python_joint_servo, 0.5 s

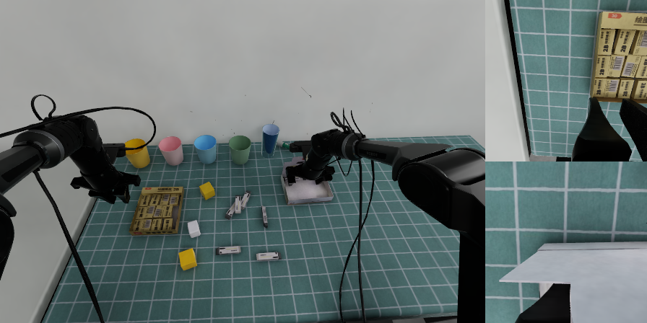R joints 17 127 -89 -2 42 15, 451 -172 19, 20 2 -98, 4 -100 -1, 86. L joints 8 100 -74 1 66 5, 336 352 122, 0 1 -100, 3 -100 -1, 28. Camera 25 49 603, 66 -3 -75, -3 -100 1
right.servo_j([0.298, 2.223, -1.547, -0.033, 0.741, 0.261])
right.gripper.move(0.086)
left.servo_j([0.142, 1.739, -1.297, 0.023, 1.156, 0.084])
left.gripper.move(0.028)

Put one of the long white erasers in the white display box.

right.servo_j([0.348, 2.097, -1.490, -0.027, 0.819, 0.177])
right.gripper.move(0.030)
left.gripper.move(0.027)
